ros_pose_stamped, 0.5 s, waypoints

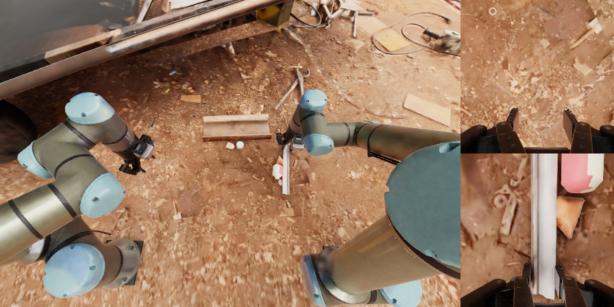R 471 -244 16, 1 0 -100, 13 99 0, 31. L 324 319 143, 0 0 -100, -94 33 0, 56. Camera 70 4 759, 44 1 -90, 2 -100 0
right_pose: {position: {x: 0.4708, y: -0.2442, z: 0.0164}, orientation: {x: 0.066, y: 0.998, z: -0.001, w: 0.003}}
right_gripper: {position: 0.0309}
left_pose: {position: {x: 0.3239, y: 0.3191, z: 0.1428}, orientation: {x: -0.578, y: 0.816, z: -0.001, w: 0.001}}
left_gripper: {position: 0.0556}

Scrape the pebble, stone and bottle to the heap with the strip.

right_pose: {position: {x: 0.4719, y: -0.2330, z: 0.0166}, orientation: {x: 0.061, y: 0.998, z: -0.001, w: 0.003}}
right_gripper: {position: 0.0001}
left_pose: {position: {x: 0.3238, y: 0.3190, z: 0.1428}, orientation: {x: -0.578, y: 0.816, z: -0.001, w: 0.002}}
left_gripper: {position: 0.0562}
